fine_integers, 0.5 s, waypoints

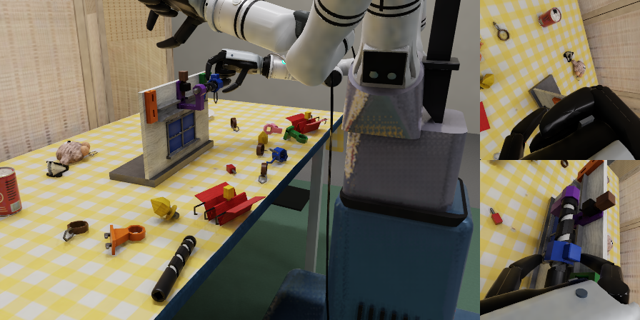R 423 -87 193, 29 73 -62, 80 17 57, 43, tips -7 68 134, -6 132 141, -14 89 85, -32 88 81, -51 93 79. L 364 265 338, 66 -14 -73, 66 -36 66, 30, tips 13 69 134, 15 122 140, 20 86 84, 37 87 77, 55 94 73. Camera -49 878 391, 36 -86 -35, -92 -39 0
42273,-8677,19286,-14366,-22744,-12755,4314,-685,6798,13444,-575,13158,14141,-1386,8862,8543,-3188,8800,8113,-5108,9347,7873,36393,26489,33771,21225,13688,7004,2975,1316,6947,13384,1549,12203,14026,2019,8614,8377,3739,8738,7725,5550,9409,7251

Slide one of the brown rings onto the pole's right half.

41080,-11834,21870,-14411,-22738,-12749,5093,-685,6815,13442,-574,13143,14138,-1385,8862,8541,-3188,8800,8113,-5107,9348,7868,36391,26471,33768,21243,13676,7004,3344,1314,7000,13372,1550,12169,14015,2019,8614,8377,3739,8738,7725,5551,9409,7255
